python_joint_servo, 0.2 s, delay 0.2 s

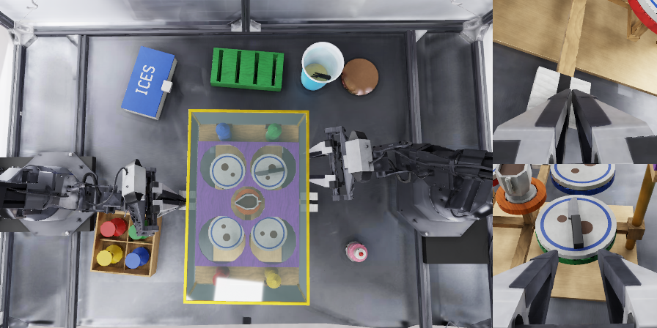R joints -24 -9 67 -41 -41 22, 56 -115 133, -8 92 -38, 100 8 -1, 30. L joints -5 -1 75 1 -42 -24, -21 150 64, -6 -85 -53, -92 -16 35, 0. Camera -2 -7 865, 9 1 -100, 0 -100 -1
right.servo_j([-0.427, -0.161, 1.169, -0.723, -0.711, 0.384])
right.gripper.move(0.030)
left.servo_j([-0.080, -0.024, 1.313, 0.010, -0.738, -0.422])
left.gripper.move(0.000)

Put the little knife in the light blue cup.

right.servo_j([-0.355, -0.008, 1.053, -0.635, -0.723, 0.318])
